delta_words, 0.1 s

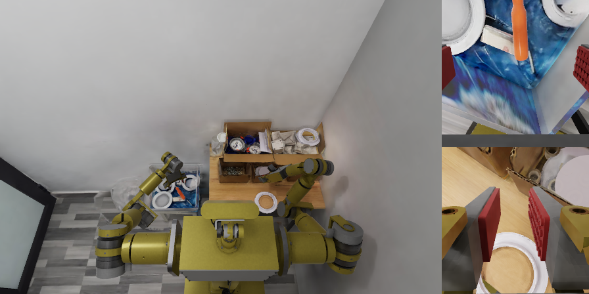R 226 1127 577, -38 88 30, 79 14 59, 21. L -282 1433 678, 0 100 0, 86 0 51, 83. Camera 1258, 0 83 56, 100 0 0

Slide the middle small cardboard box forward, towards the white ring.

R left 14 up 2 away 11 tipnear 3 cw 8 tipright 2 open 1 L down 3 near 3 tipaway 0
